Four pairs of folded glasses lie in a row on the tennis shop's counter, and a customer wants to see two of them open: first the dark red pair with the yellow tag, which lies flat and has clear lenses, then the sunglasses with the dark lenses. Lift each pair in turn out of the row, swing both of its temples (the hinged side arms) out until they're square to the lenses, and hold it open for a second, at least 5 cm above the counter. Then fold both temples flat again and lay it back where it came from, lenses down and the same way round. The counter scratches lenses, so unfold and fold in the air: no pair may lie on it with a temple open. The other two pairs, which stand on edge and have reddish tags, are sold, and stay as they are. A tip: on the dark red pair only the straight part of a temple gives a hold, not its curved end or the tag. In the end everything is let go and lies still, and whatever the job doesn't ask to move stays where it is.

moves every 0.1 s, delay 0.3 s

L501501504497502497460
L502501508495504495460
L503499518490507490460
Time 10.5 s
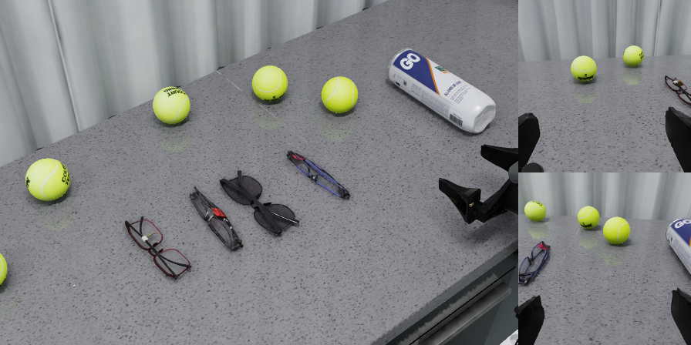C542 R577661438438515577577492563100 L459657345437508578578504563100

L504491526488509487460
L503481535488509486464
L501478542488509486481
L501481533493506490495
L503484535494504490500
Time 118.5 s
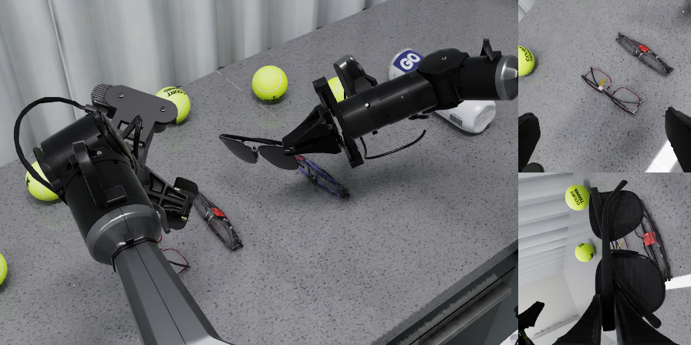C542 R508647432410543490544589488008 L462632394496578563595522478100

R493498511519501489493 L505500502500501496500
R492492510523497490493 L504500502
R491491509527496491493 L502501502
R491490508528495492493 L500502501
R490491505529494494493 L499502501
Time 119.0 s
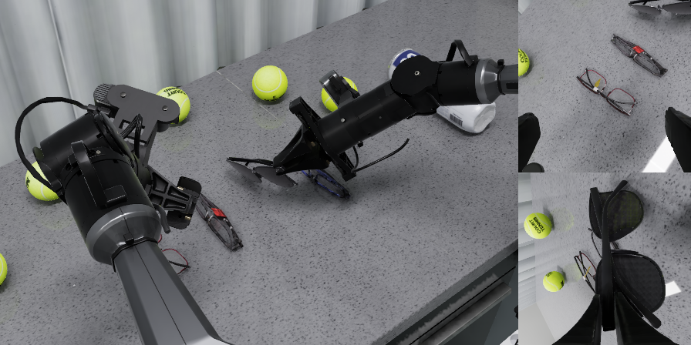C542 R506656433420560498559579483008 L463632393498578562595520477100

R489490504530493496493 L499502501
R488491502531492498493 L500502501
R486491501531492499493
R485492500531491500493
R484492499530491502493
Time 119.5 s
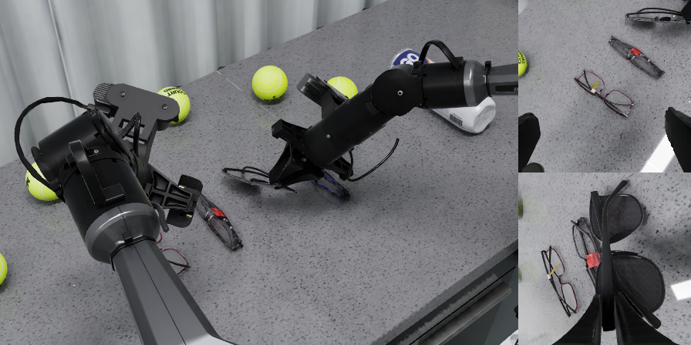C542 R505660428434575506575565513008 L463632394500578563595519477100

R484494497529490502493
R485496495528489501493
R486499494529489500493
R486502494529489499493
R486503495530490499493
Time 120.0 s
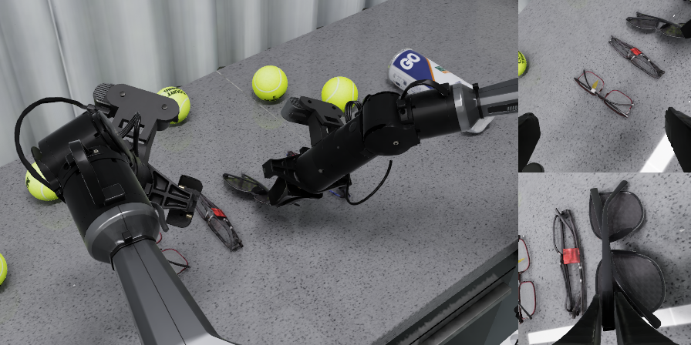C542 R505666425444579524581546537008 L463632394500578563595519477100

R486503496530490498493
R487496497525491500493
R488490499519491502493
R488486500514491503493
R488484501512491503493
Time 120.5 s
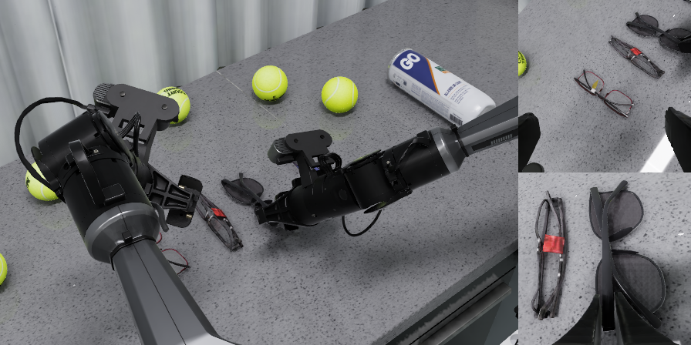C542 R504674423451575545583523551008 L463632394500578563595519477100

R488484501510491503514
R488485500509491504511
R489480500509491504507
R490475499509491505500
R492465496510491505500
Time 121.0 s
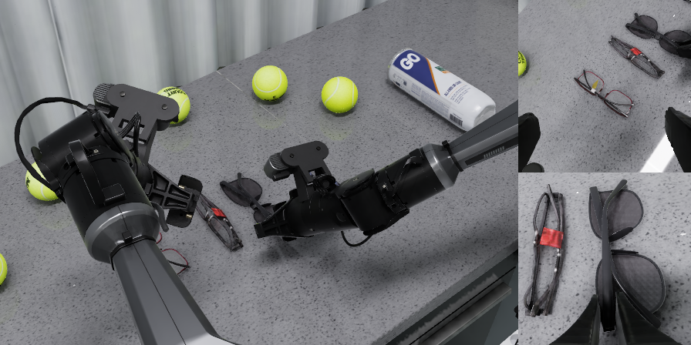C542 R504676422453572550583517554014 L463632394500578563595519477100

R494456494510492505500
R496449491509492506500
R497449491509492507500
R498453492509492507500
R496458494509492507500
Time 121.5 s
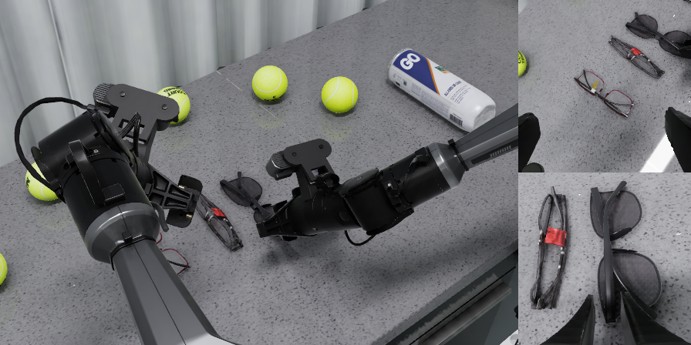C542 R505672421453572551583516554018 L463632394500578563595519477100

R494461495509492507500
R492466498509492507500
R491473499509492507500
R490479499509491506500
R490482499509492506500
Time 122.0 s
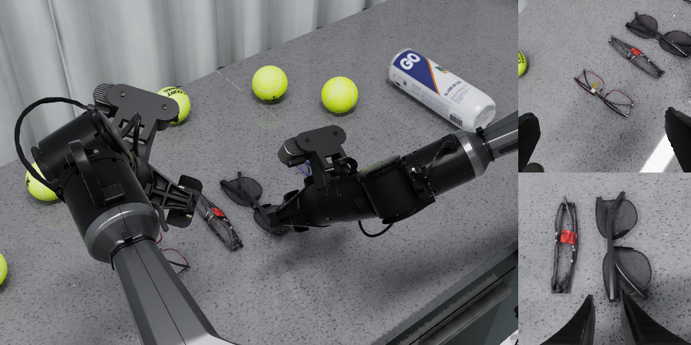C542 R508664417452572551583517554018 L463632394500578563595519477100

R491485499509492506500
R491486499509492506500
R491485500509492506500
R489482501509492506500
R487480502510491507500
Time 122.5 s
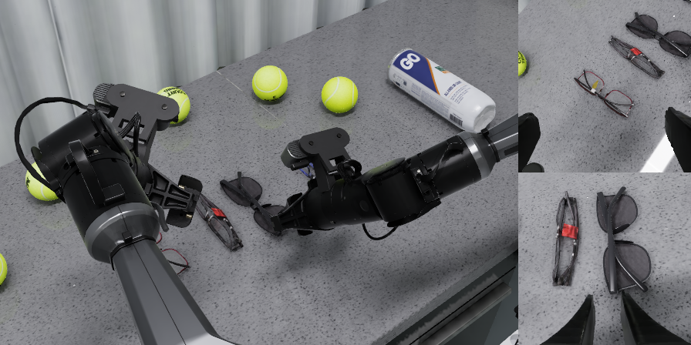C542 R510665415453572551583516554018 L463632394500578563595519477100

R487479503510491507500
R487479503510492507500
R487479503509492507500
R487479503509491506500
R487481503509492506500
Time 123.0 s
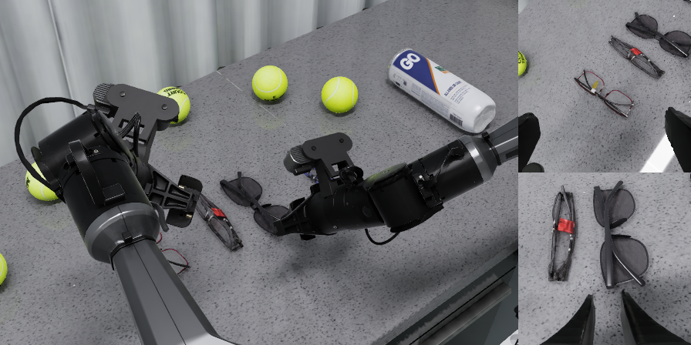C542 R511666414453572551583516554018 L463632394500578563596519477100

R489484503508493505500
R492488503507495503500
R494491503505497502500
R496494503504498501500
R498496502
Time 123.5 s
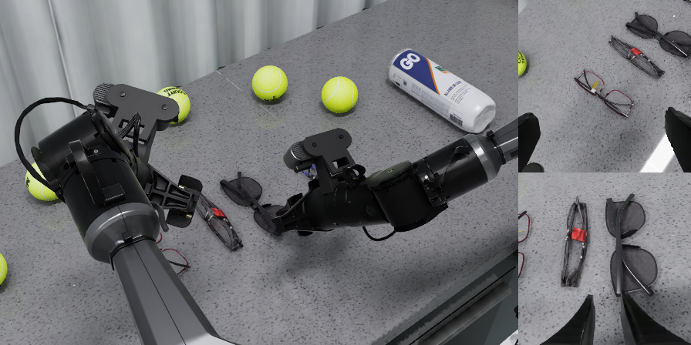C542 R508663414447568551579518558018 L463632394500578563596519477100

R499498501
hold
hold
hold
hold
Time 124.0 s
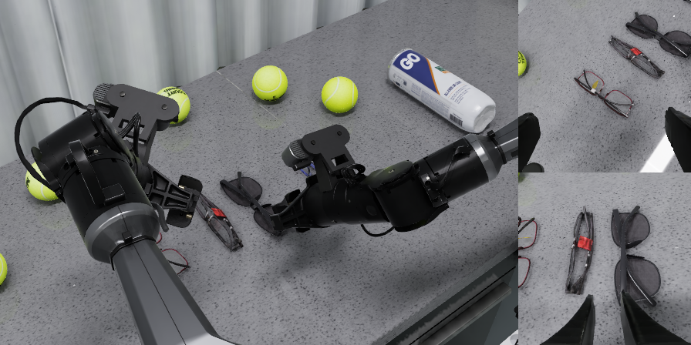C542 R507661415445565552578516561018 L463632394500578563596519477100

hold
hold
hold
hold
hold
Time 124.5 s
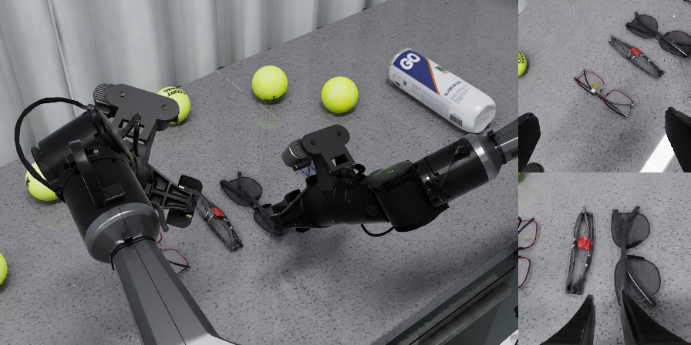C542 R507661415445565552578516561018 L463632394500578563596519477100

hold
hold
hold
hold
